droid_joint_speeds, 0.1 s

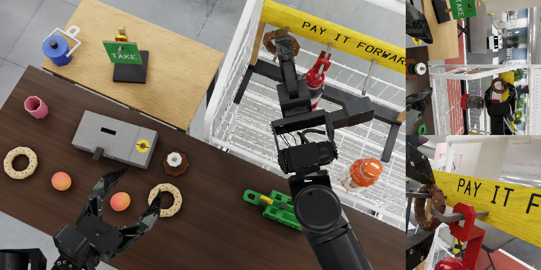R joints -34 -5 50 -77 -101 -13 -15, 651 118 208, 87 48 -14, 0 -29 -96, 74. L joints 22 81 -56 -124 29 -41 55, 299 259 142, 96 -14 -25, -15 -99 -1, 74. Camera 190 89 985, 27 12 -96, 40 -92 0

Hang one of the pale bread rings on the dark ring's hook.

[0.05, -0.07, 0.01, -0.30, 0.02, -0.02, -0.21, 0.36, -0.13, -0.73, 0.00, -0.31, 0.41, 0.87, 0.38, 0.19]
